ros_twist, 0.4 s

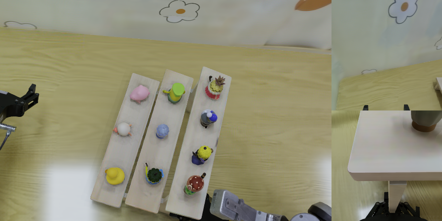R 251 19 36, 27 79 -56, 95 -33 0, 10. L 464 340 174, 80 -20 -57, -26 -97 -3, 69. Camera 147 207 864, 36 -19 -91, -6 -98 18

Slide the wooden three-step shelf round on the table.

right_twist: {linear: {x: 0.011, y: -0.047, z: 0.001}, angular: {x: -0.01, y: 0.01, z: 0.34}}
right_gripper: {position: 0.000}
left_twist: {linear: {x: 0.000, y: 0.000, z: 0.000}, angular: {x: 0.00, y: 0.00, z: 0.00}}
left_gripper: {position: 0.069}
